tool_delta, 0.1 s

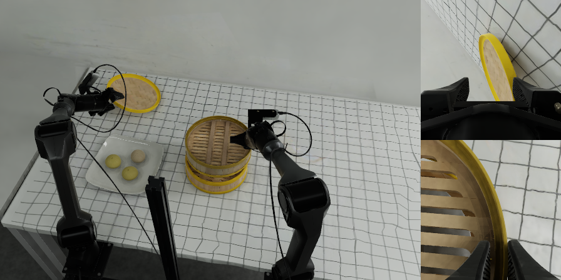R 135 971 797, -1 83 56, 100 1 0, 11. L -350 1023 1035, 54 56 63, -66 75 -10, 59. Camera 1137, 0 77 64, 100 0 0

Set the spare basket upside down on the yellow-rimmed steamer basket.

R506496499501503499490 L471541501503485476501
